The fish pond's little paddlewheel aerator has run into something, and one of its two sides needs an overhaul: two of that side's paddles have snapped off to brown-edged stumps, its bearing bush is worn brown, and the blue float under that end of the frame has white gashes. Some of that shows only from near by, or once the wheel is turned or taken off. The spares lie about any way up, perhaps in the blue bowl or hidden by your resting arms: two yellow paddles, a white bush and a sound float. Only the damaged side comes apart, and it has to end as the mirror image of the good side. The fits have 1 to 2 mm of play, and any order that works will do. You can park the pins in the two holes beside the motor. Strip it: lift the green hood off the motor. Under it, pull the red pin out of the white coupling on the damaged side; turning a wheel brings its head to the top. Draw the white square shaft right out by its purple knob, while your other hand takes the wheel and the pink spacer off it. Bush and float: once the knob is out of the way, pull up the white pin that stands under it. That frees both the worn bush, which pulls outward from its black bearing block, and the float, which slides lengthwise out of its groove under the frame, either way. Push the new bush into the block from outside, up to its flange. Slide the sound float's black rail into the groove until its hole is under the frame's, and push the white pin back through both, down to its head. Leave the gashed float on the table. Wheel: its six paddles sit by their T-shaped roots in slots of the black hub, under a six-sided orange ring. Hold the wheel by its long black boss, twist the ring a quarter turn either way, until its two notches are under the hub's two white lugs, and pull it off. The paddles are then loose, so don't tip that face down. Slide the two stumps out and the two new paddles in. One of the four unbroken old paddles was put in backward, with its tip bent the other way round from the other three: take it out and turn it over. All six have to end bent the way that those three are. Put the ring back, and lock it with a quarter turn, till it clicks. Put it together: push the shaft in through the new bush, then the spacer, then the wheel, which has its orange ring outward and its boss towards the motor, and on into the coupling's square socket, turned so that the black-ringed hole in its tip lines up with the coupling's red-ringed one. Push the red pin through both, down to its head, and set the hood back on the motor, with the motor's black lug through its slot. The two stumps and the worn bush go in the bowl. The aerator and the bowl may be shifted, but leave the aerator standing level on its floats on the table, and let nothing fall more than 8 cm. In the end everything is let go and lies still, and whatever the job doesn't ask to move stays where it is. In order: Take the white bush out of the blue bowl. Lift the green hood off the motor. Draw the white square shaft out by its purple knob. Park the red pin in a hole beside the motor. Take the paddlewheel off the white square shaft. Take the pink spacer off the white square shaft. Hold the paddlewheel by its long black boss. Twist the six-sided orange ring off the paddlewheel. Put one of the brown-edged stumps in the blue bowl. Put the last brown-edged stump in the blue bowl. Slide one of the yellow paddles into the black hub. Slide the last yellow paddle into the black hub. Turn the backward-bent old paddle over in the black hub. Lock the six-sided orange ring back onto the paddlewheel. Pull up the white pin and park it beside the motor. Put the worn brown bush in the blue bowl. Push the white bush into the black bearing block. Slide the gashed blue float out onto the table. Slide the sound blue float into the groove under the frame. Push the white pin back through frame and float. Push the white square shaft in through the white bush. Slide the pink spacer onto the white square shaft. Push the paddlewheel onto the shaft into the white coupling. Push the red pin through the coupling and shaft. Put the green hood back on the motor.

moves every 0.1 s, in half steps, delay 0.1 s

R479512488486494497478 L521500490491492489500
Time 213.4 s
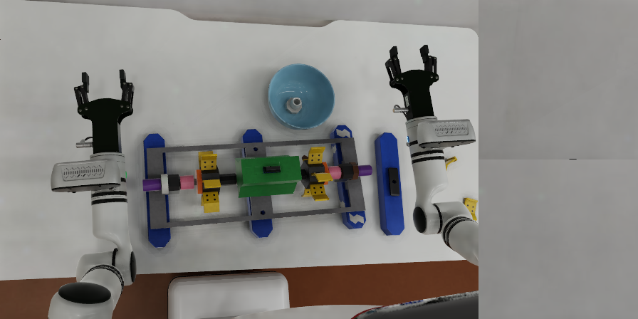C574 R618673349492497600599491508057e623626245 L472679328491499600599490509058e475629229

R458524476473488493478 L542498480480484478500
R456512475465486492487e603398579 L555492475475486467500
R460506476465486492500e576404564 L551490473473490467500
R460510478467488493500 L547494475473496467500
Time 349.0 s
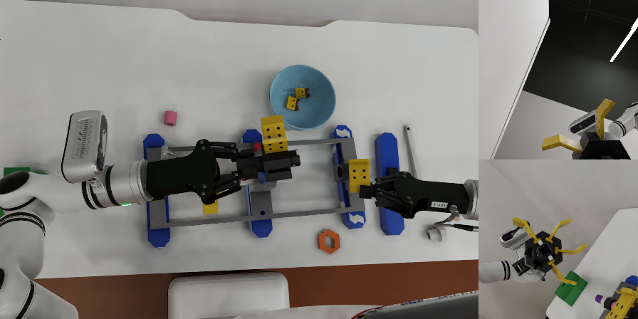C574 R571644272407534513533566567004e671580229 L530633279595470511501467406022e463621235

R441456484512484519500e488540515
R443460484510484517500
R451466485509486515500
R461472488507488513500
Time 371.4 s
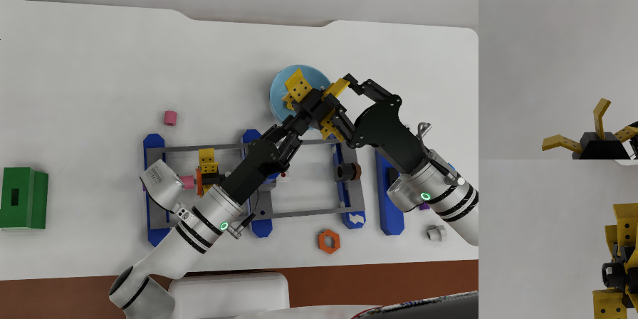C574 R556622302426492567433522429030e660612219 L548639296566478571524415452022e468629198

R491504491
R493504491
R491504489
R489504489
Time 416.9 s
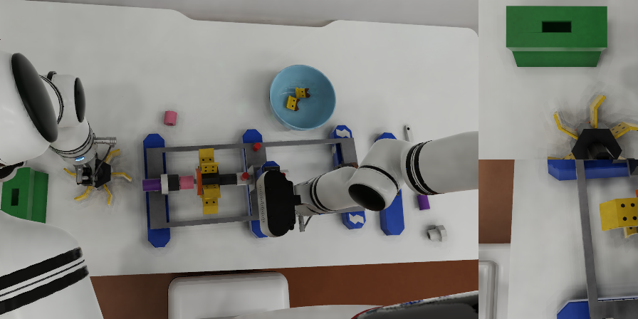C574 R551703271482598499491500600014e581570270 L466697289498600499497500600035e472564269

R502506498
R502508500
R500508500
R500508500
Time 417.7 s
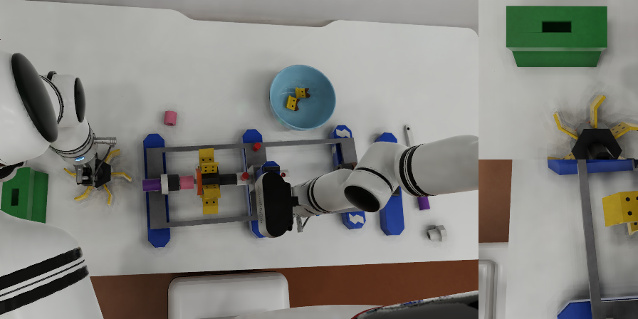C574 R551707271482598499492500600014e581573270 L466697289498600499497500600035e472564269

R500514500
R500510500
R500504500
hold
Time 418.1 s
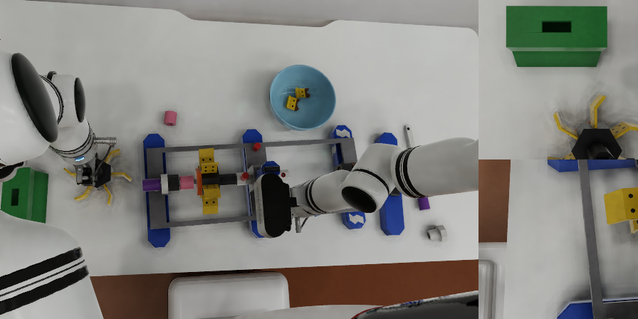C574 R551709271482598499492500600014e581575270 L466697289498600499497500600035e472564269

hold
hold
R500502500500498498514
R500502500500498498512
R500500498500500500509
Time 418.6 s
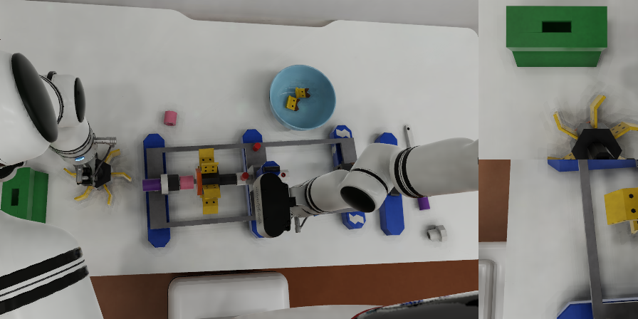C574 R551709271482598499491500600021e581575270 L466697289498600499497500600035e472564269

hold
hold
hold
hold
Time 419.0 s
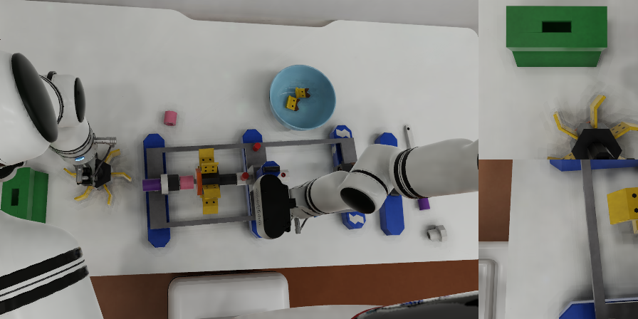C574 R551709271482598499491500600026e581574270 L466697289498600499497500600035e472564269

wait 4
R510464503
R518428504
R534438522
R553466532
R567482531500500502500
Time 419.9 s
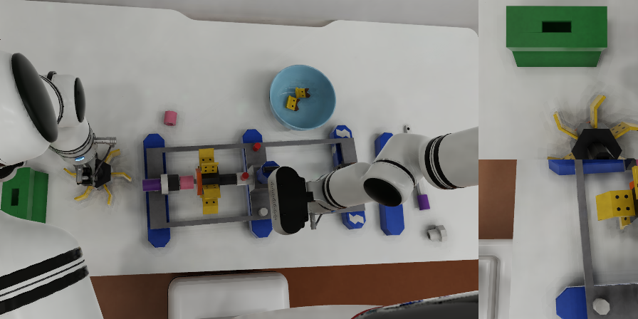C574 R557699273482598499491500600026e586566271 L466697289498600499497500600035e472564269

R542488518
R542492518
R556492520500498502500
R572492525
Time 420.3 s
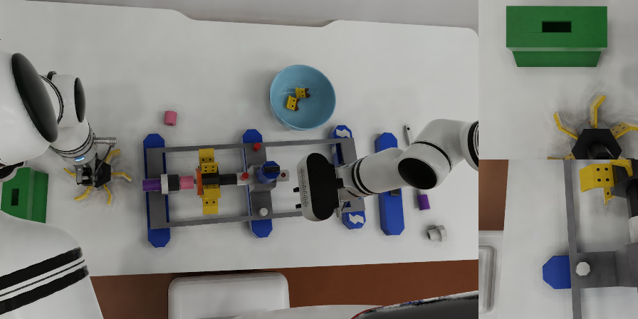C574 R567696277481598499489499599026e598563275 L466697289498600499497500600035e472564269

R547494517
R547494517498502502524
R556492522500498504524
R573494530500502502515
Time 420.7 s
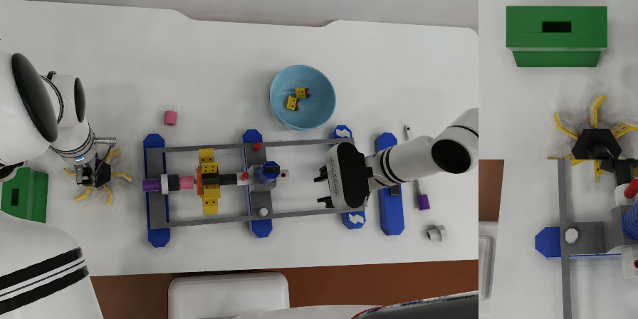C574 R578695281480598498488500599040e611563276 L466697289498600499497500600035e472564269

R549496517
R550494519
R558492522500498502500
R570494527
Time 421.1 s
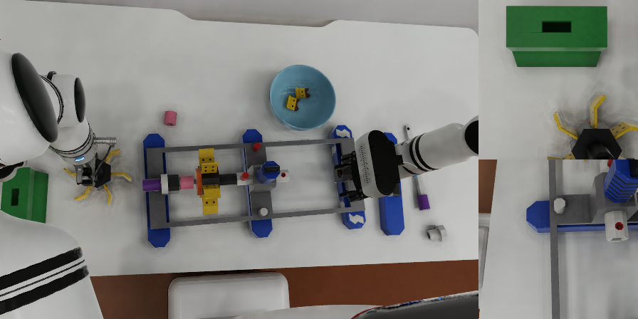C574 R589693286479598498487499599049e625564274 L466697289498600499497500600035e472564269

R553496515
R541496512
R537496512498500502500e542512484
R537498512e538514484
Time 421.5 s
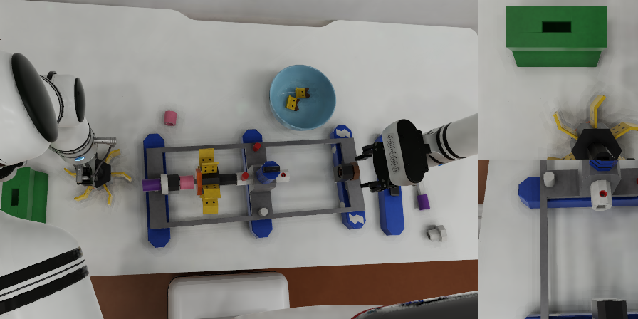C574 R598692290478598498487499599049e635565271 L466697289498600499497500600035e472564269

R533500507
R524500504
R517498506
R516498504
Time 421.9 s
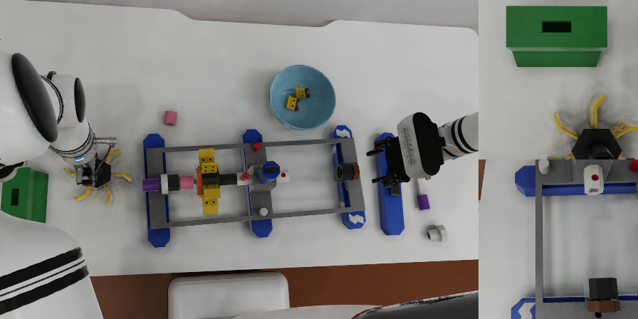C574 R604691292478598497488500599049e640566269 L466697289498600499497500600035e472564269

R514498505
R514500505
R514500503
R510500501500500502500
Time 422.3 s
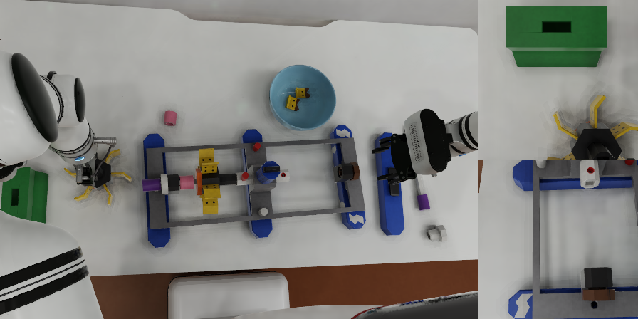C574 R607691294478598497488500599049e641567268 L466697289498600499497500600035e472564269

R504500500
hold
hold
hold
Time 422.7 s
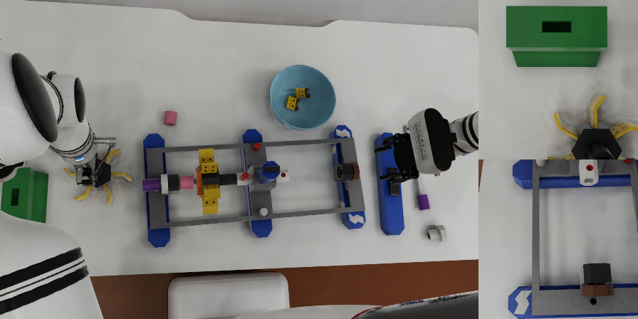C574 R608691294478597497488500599049e642568268 L466697289498600499497500600035e472564269

R476516496
R459530492500502500500
R451532491502500500500
R467520493
R478520496500498498500
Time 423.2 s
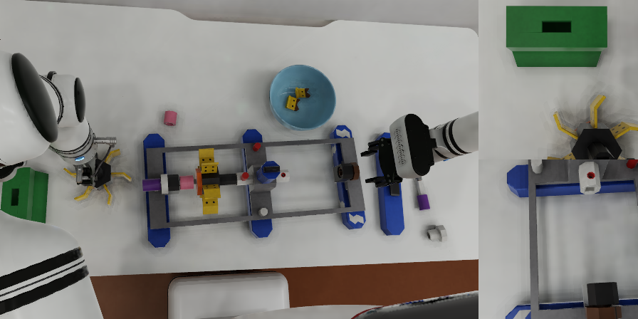C574 R602696293478597498490499599049e638570270 L466697289498600499497500600035e472564269

R486524499
R486524499
R490520499
R494518495
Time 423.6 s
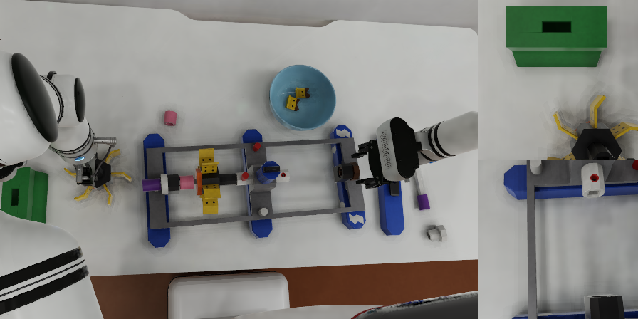C574 R599700293478598498490499599049e635573272 L466697289498600499497500600035e472564269

R494516495
R496516496
R496516498
R496516498
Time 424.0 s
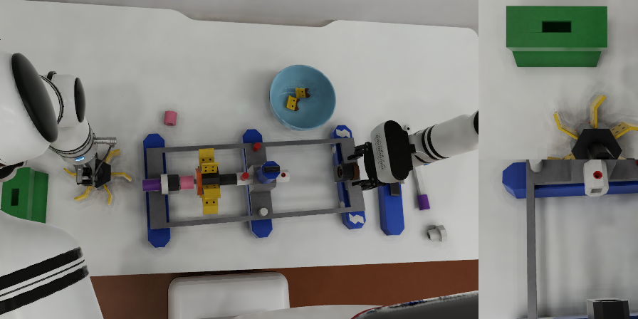C574 R598702292479598498490499599049e634575272 L466697289498600499497500600035e472564269

R496510498
R498504498
R498502500500500500492
R498502500500500500492
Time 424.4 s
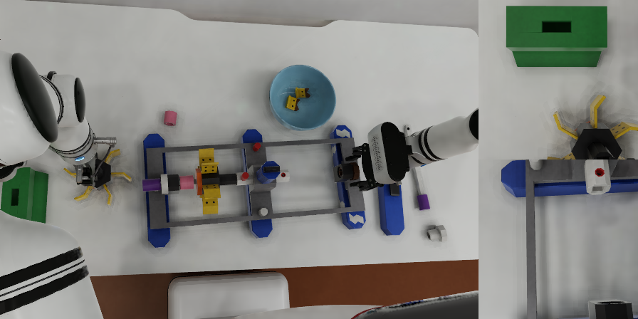C574 R598704292479598498490500599048e633577272 L466697289498600499497500600035e472564269

R498500498500500500484
R500500498500500500484
R500500500500500500484
R500500500500500500484
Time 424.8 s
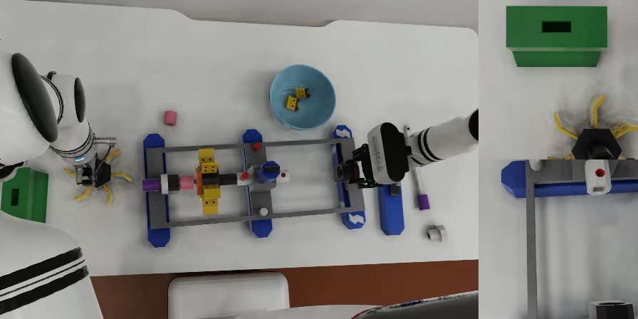C574 R597704292479598498490500599036e633577272 L466697289498600499497500600035e472564269

R500500500500500500492
R500500500500500500492
R500500500500500500492
hold
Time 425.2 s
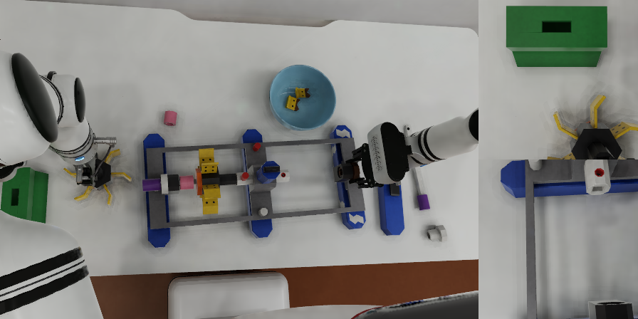C574 R598704292479598498490500599036e634577272 L466697289498600499497500600035e472564269

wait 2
R520500502
R542500504
R555500512502500500490
R551498515504496500490
R525490531510484501490
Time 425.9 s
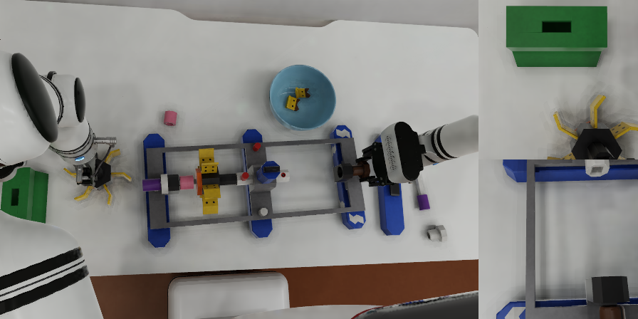C574 R604704294478598499487498599036e638578270 L466697289498600499497500600035e472564269

R501486546516474500490
R486482555520470502490
R482482556520468502490
R483484552518470500490
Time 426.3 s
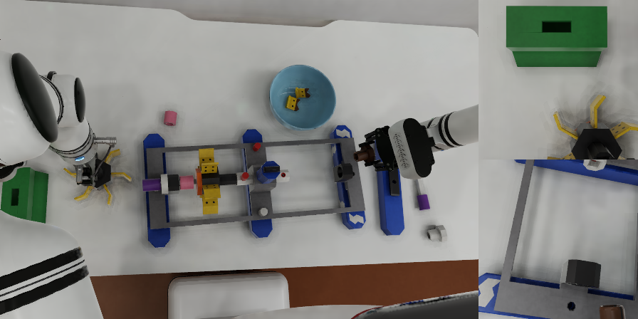C574 R605701303477597506468487594036e640578269 L466697289498600499497500600035e472564269

R481486548518470500490
R473484546520468500490
R473484544520470500490
R468482539518470500490
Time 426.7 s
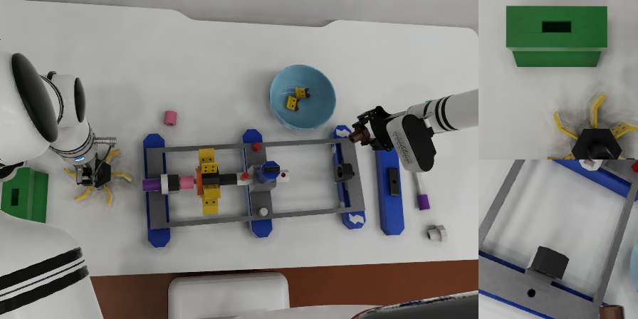C574 R601698313475596514448475581036e639579269 L466697289498600499497500600035e472564269

R464482539520470500490
R459482532520468498490
R455482526521468496490
R448482521521468496490
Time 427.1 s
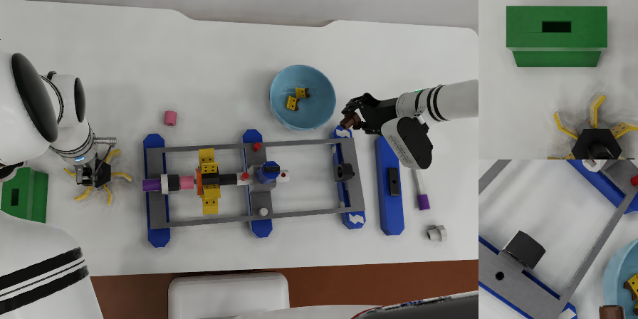C574 R594694320472594521431465563036e637578270 L466697289498600499497500600035e472564269

R448482519522468496490
R442482514522468496490
R440480512523468494490
R436482512523468494490
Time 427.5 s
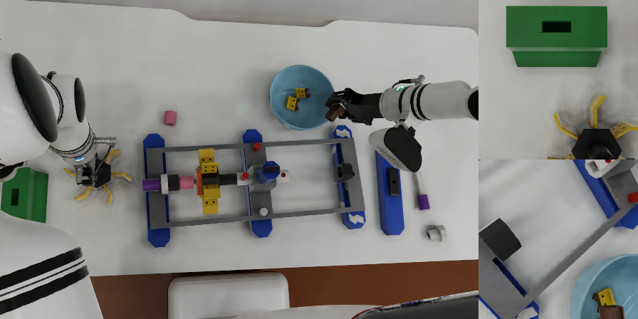C574 R584691323470591529418460541036e632575273 L466697289498600499497500600035e472564269

R434482513523468494490
R436510514519472496490
R438534518516474498490
R463534506508486499490
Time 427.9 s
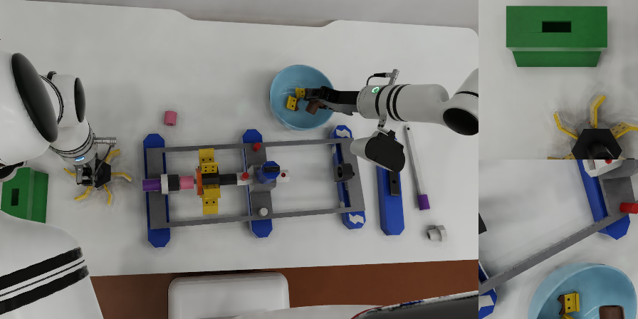C574 R572691327467587536410459517036e623574275 L466697289498600499497500600035e472564269

R482538498
R489542507
R492544503
R496540496
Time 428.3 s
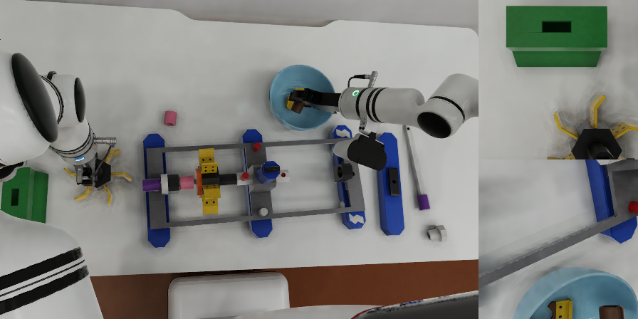C574 R568698329465586537410459511036e620583275 L466697289498600499497500600035e472564269

R496532498
R496520498
R498516498
R498516500
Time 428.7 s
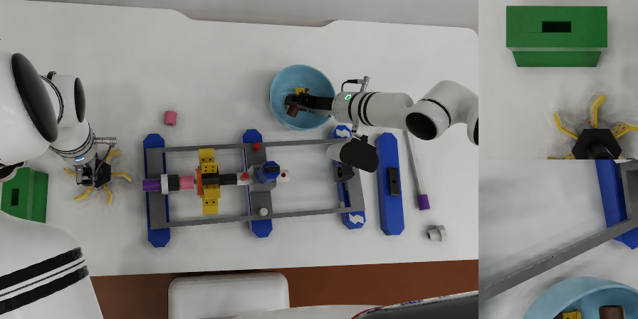C574 R567703329466586537410459512036e620590273 L466697289498600499497500600035e472564269

R498518500
R496518498
R496516500
R496514498
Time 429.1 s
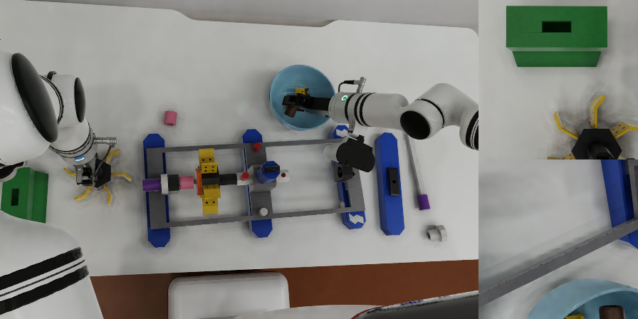C574 R567705330466586537410459512036e620594272 L466697289498600499497500600035e472564269

R498508498
R498504498
hold
hold
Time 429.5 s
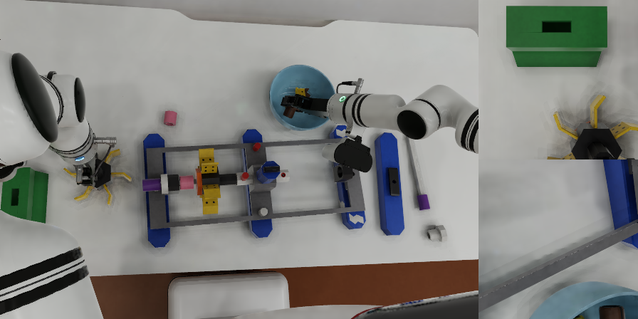C574 R566707330466587536410459512036e620596272 L466697289498600499497500600035e472564269

hold
R500502498500500500514
R500502498500500500513
R500500498500500500509
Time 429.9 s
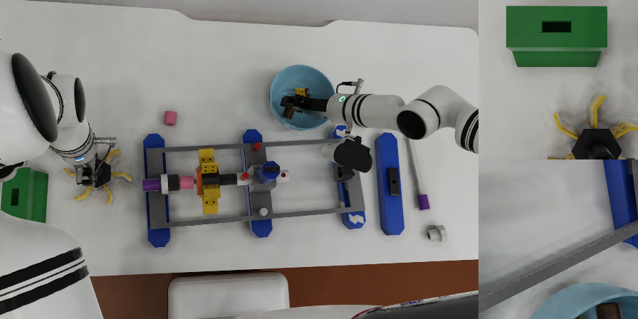C574 R566707329466587536410459512042e620596272 L466697289498600499497500600035e472564269

hold
hold
R502498504
hold
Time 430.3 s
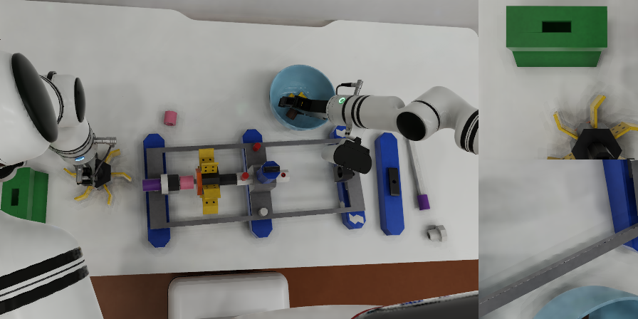C574 R566707329466587536410459512047e620595272 L466697289498600499497500600035e472564269

hold
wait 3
R507458491
R516416482
R529392489504500498500
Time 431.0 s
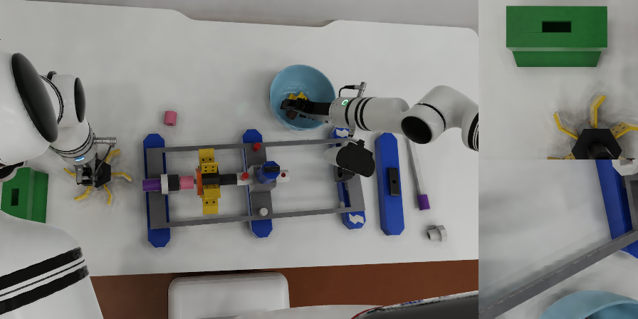C574 R567703326466587535410459514047e619589273 L466697289498600499497500600035e472564269

R537396488504504498500
R543436476498510498500
R545472472496518500500
R554498463492520499500
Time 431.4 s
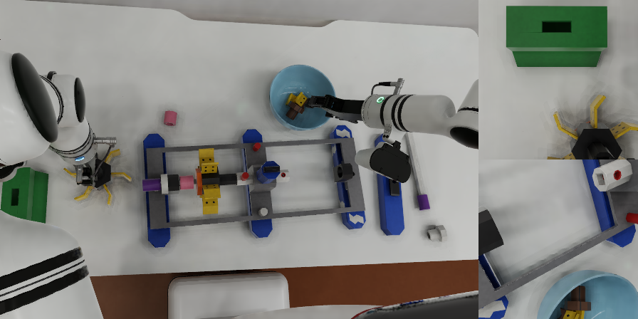C574 R577688321470588536410461521047e615565276 L466697289498600499497500600035e472564269

R530498477494512501500
R534502477494514501500
R552508465492520499500e498490498
R563510456488522497500
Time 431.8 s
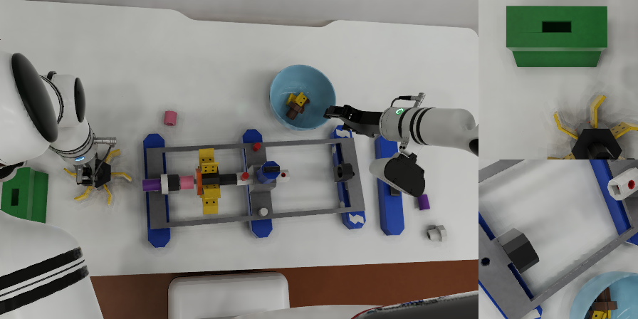C574 R586689314474590534413462533047e614561276 L466697289498600499497500600035e472564269

R532502477494514499500
R539504476494514499500
R550508465492518499500
R565510458490522499500
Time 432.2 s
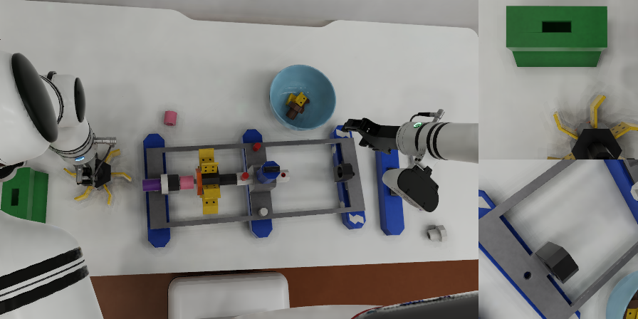C574 R597690306480593531418466547047e615560275 L466697289498600499497500600035e472564269

R541506472492516499500
R543508472492516499500
R552508465492520499500
R565512456488522499500
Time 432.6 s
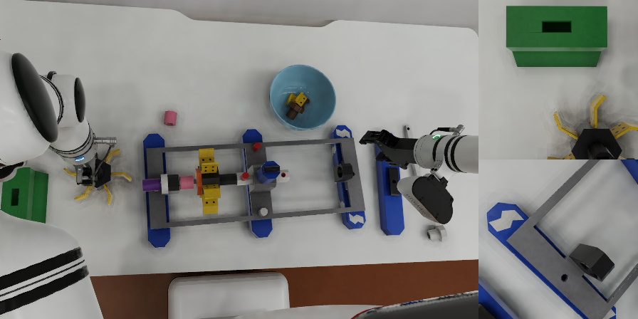C574 R607692300484595528425470559047e620560274 L466697289498600499497500600035e472564269

R541506472492516499500
R543506472494516499500e514502497
R550508463492518499500
R561512456490518497500
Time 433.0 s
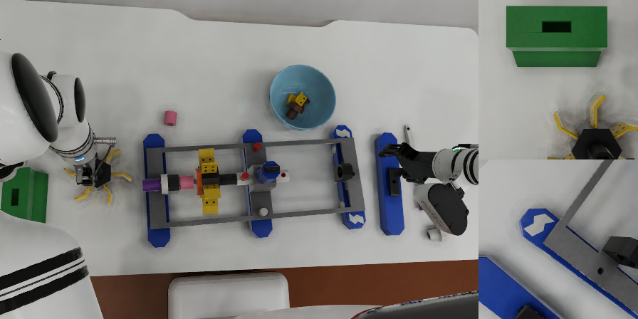C574 R617693293488596524432474569047e625560273 L466697289498600499497500600035e472564269

R543508470492514499500
R543508468492516499500
R552508465492520499500
R565510454488522497500
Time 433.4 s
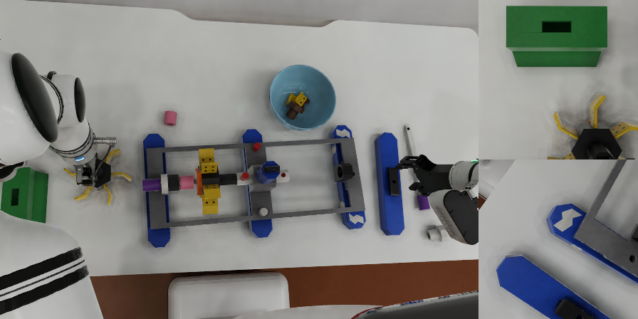C574 R625695287491597521440478577047e631560272 L466697289498600499497500600035e472564269

R543506470492514499500
R543506472494514499500
R554508463492520499500
R567512453488524497500
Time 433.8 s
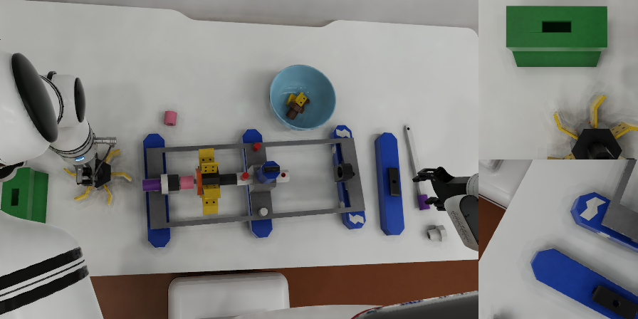C574 R634696281493599516449483585047e640560268 L466697289498600499497500600035e472564269

R547508469492516497500
R545506468492514497500
R552508463490518499500
R567510455488522497500
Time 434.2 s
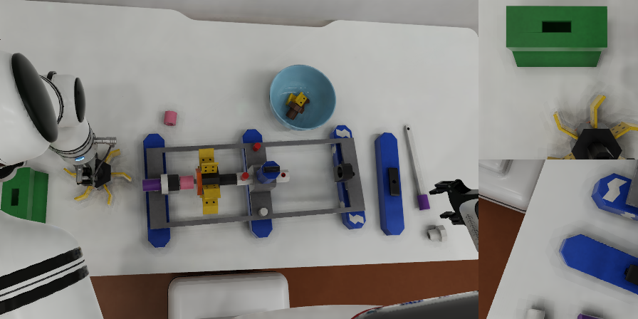C574 R643698274496599510459489591047e650562262 L466697289498600499497500600035e472564269

R556508460492518497500
R541506468494514499500
R535506473494514499500
R537506472492514497500
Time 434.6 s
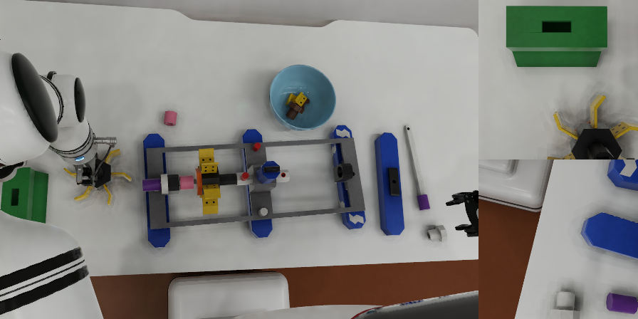C574 R653699268498600506469494595047e659564253 L466697289498600499497500600035e472564269

R527506477494510499500
R520504484496508500500
R520504482496508500500
R515502487
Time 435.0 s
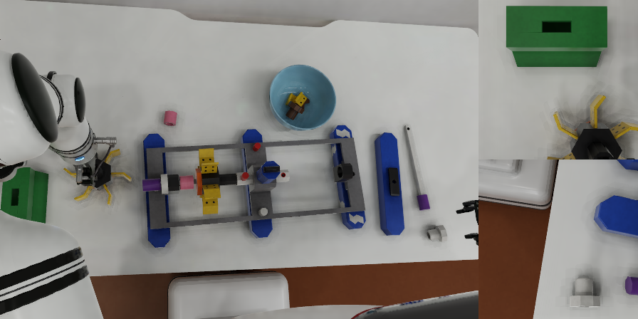C574 R658700264499600502475498597047e662565249 L466697289498600499497500600035e472564269

R515502487498506500500
R516504486496506500500
R513502491
R509502491498504500500
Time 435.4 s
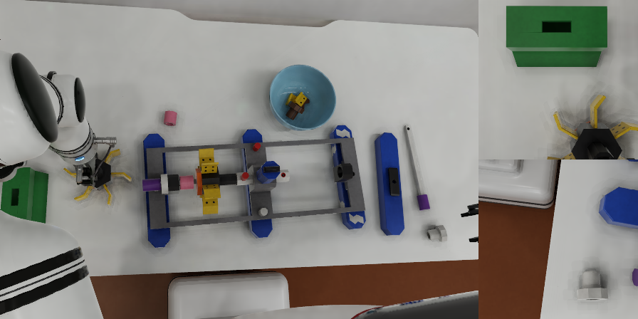C574 R660700263499600501478499598047e664566247 L466697289498600499497500600035e472564269

R505502494
hold
hold
hold
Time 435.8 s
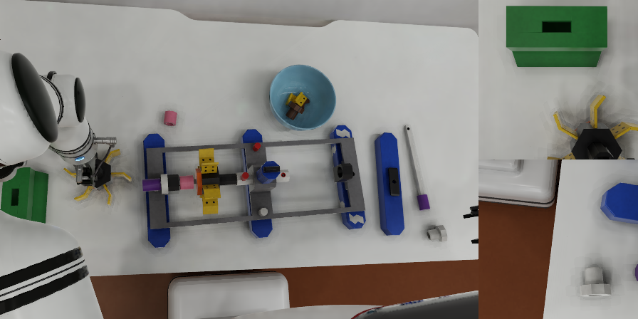C574 R661700262499600500480499598047e664567246 L466697289498600499497500600035e472564269

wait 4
R484526496500502500500
R473546493500504502500
R462550496500502504500
R476532498
R486528497
